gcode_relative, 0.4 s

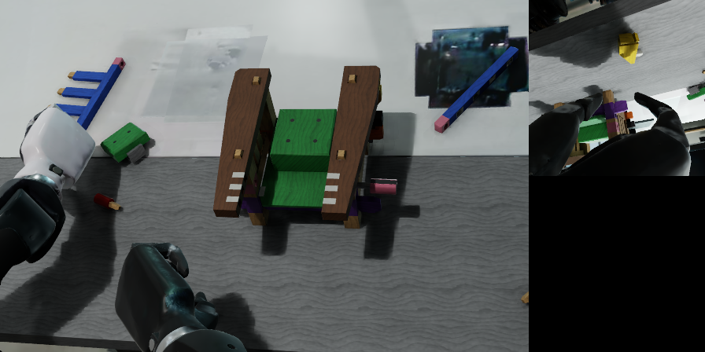R 309 91 69, 68 -6 -73, 26 95 16, 33, tips 2 87 173, 5 142 186, -7 91 119, -28 92 121, -46 95 119. L 516 337 32, 30 65 -69, 91 -41 1, 35, tips 14 100 165, 16 159 170, 22 103 108, 41 105 108, 58 110 105. Camera -27 -184 720, 58 25 -77, 16 -97 -19

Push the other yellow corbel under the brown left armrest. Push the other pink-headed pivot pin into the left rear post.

T1 G91 G1 X-2.7 Y13.3 Z-22.4 A-4.2 B0.2 C-0.8 S39.0
T2 G91 G1 X0.0 Y0.7 Z-0.1 A-0.4 B0.2 C0.3 S32.6
